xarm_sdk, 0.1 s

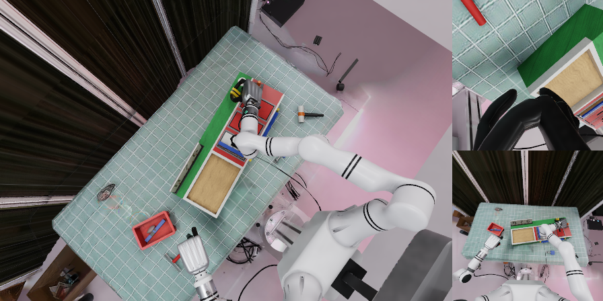R 584 -290 109, 84 21 -50, 23 -97 -3, 22, tips -22 92 120, -43 110 149, -31 77 82, -45 76 74, -65 69 67. L 339 221 153, 12 -47 -88, 81 -46 35, 27, tips 19 95 117, 46 117 143, 39 79 96, 49 70 65, 58 73 48. Camera 351 26 1123, 10 -11 -99, -77 -63 -1
right.set_servo_cartesian([584.2, -289.6, 108.8, -176.6, -59.9, 10.3])
right.set_gripper_position(183)
right.move_thumb(-21.8, 92.3, 119.9)
right.move_index(-42.6, 109.5, 148.6)
right.move_middle(-30.6, 76.6, 82.2)
right.move_ring(-44.6, 76.2, 73.8)
right.move_little(-64.6, 69.5, 67.2)
left.set_servo_cartesian([338.9, 220.9, 153.2, 158.1, 19.0, 53.0])
left.set_gripper_position(232)
left.move_thumb(19.0, 95.5, 117.1)
left.move_index(45.9, 116.7, 143.4)
left.move_middle(39.4, 79.5, 95.5)
left.move_ring(49.3, 69.5, 65.0)
left.move_little(58.3, 73.3, 48.3)

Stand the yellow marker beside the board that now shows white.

right.set_servo_cartesian([584.3, -289.5, 108.9, -176.7, -60.0, 10.3])
right.set_gripper_position(0)
right.move_little(-64.5, 69.5, 67.1)
left.set_servo_cartesian([332.6, 240.6, 158.6, 158.5, 23.8, 56.2])
left.set_gripper_position(293)
left.move_thumb(18.7, 95.8, 116.4)
left.move_index(45.9, 116.3, 143.3)
left.move_ring(49.1, 69.5, 64.8)
